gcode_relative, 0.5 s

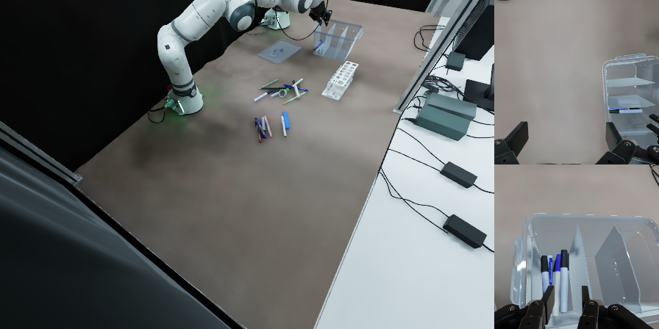R 405 296 194, 24 53 -82, 97 -11 21, 34. L 550 524 478, -1 7 -100, -7 -99 -7, 88. Camera 854 -1146 862, -34 44 -83, 83 55 -6

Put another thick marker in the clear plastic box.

T1 G91 G1 X-22.2 Y-136.7 Z14.0 A-6.2 B4.2 C-2.5 S34.8
